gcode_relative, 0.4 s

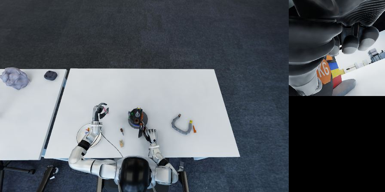R 283 -29 52, 42 84 -35, 70 -5 71, 35, tips -39 70 131, -38 118 130, -32 75 77, -47 78 73, -57 81 60. L 352 222 278, 59 -81 2, 68 51 53, 18, tips 14 80 130, 12 112 129, 14 81 76, 29 84 75, 42 84 66. Camera -6 -28 1121, 48 2 -88, 8 -100 2

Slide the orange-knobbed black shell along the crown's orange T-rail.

T1 G91 G1 X3.8 Y0.7 Z1.1 A0.0 B0.0 C0.0 S0.0
T2 G91 G1 X0.0 Y0.0 Z0.0 A0.0 B0.0 C0.0 S21.9
